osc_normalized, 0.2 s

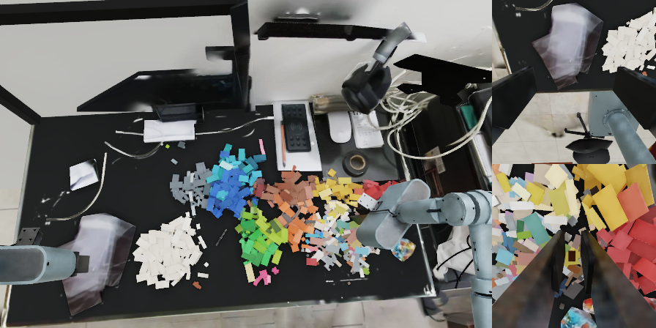R 545 -224 18, 13 13 -98, 73 -68 0, 16. L 457 404 192, 2 -1 -100, -1 -100 1, 88. Camera 432 72 810, 31 -3 -95, -5 -100 1

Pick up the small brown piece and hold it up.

[0.003, 0.002, 0.004, -0.001, -0.006, 0.003, 0.62, 0.000, 0.000, 0.000, 0.000, 0.000, 0.000, -0.99]
